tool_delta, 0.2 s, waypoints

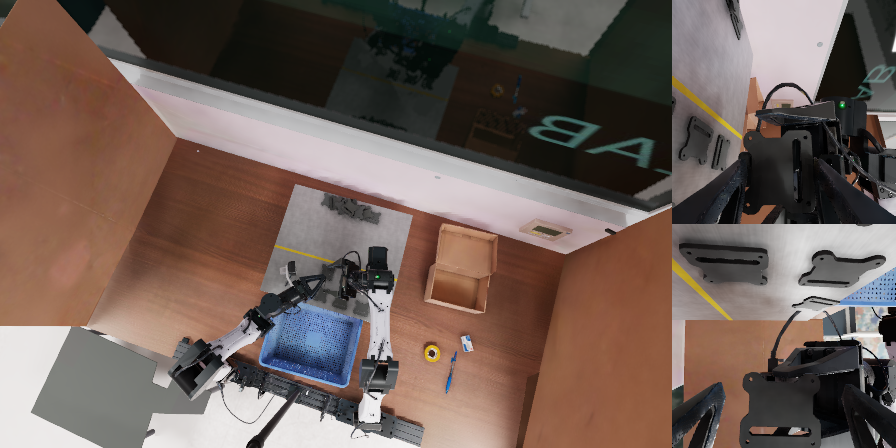R -37 1255 171, -86 50 9, -13 -3 -99, 78. L -58 1248 171, 86 4 51, 4 -100 3, 42. Camera 1475, -1 96 27, 100 1 0

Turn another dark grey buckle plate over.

R500500500500500500460 L500500500500500500458
